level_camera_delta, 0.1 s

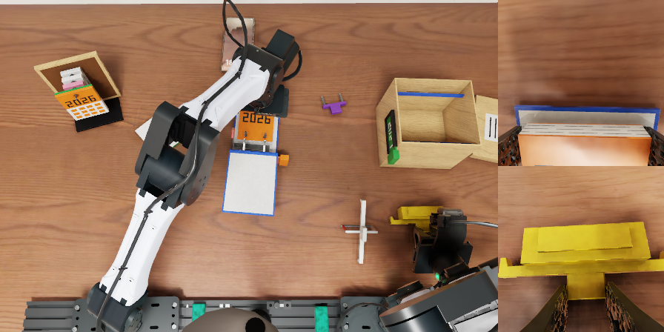R 367 869 164, -2 71 71, 100 1 2, 27. L 20 860 450, -2 98 19, 100 4 -9, 80. Camera 883, 0 94 34, 100 0 0

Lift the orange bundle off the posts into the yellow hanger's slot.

R508487504500500497473 L502480502501500498459
